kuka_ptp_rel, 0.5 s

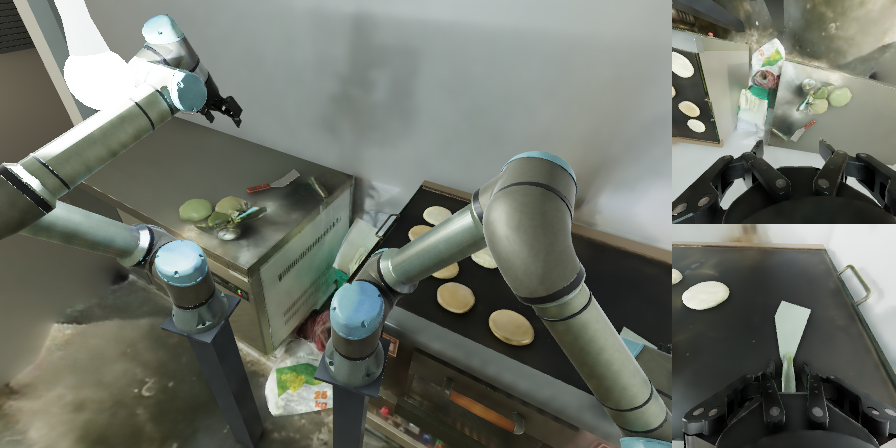R joints -13 -55 99 -134 -55 90, 143 -895 131, 56 -12 -82, -21 -98 0, 46. L joints 72 -127 112 -104 -83 -15, 371 284 534, 49 -3 -87, 1 100 -2, 88. Camera -479 -339 957, 74 24 -63, 31 -95 0

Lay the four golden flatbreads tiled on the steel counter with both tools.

R: PTP_REL {A1 0.00, A2 0.44, A3 0.09, A4 -0.53, A5 -0.01, A6 0.00}
